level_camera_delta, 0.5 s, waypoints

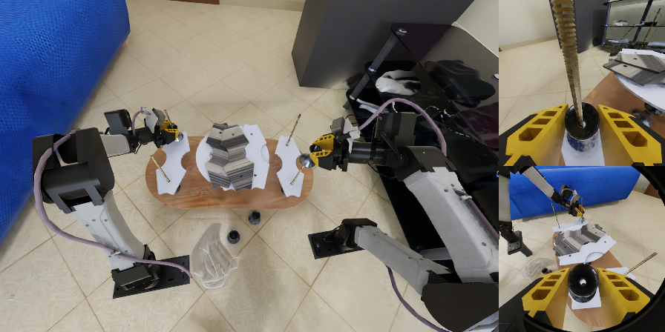R 225 421 306, -85 42 33, 36 1 93, 35. L -254 578 495, 73 27 62, 64 4 -77, 36. Camera 835, 7 86 50, 100 -8 0

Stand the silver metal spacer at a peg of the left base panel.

R500500501500500500465 L500520497495501497522
